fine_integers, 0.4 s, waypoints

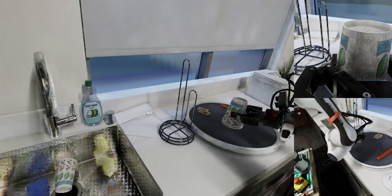R 581 -58 134, 85 50 -13, 51 -86 1, 73. Camera 139 556 477, 83 -36 -42, -37 -93 5
58101,-5849,13444,-20592,-5755,-18076,7348

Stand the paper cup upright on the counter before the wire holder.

57212,-5490,13751,-20590,-5861,-17830,7369
